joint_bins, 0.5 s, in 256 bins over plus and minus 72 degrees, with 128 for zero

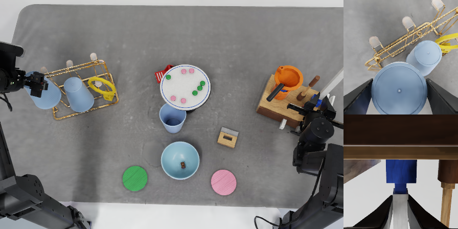R joints -14 102 26 69 10 -178, 411 -437 108, 90 -40 -16, 41 91 0, 16. L joints 25 99 107 -73 18 34, 383 411 249, 48 -11 -87, -24 -97 0, 60. Camera -2 2 976, 37 3 -93, 2 -100 -2

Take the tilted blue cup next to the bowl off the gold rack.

128 135 127 135 128 128 0 127 109 111 130 141 118 52
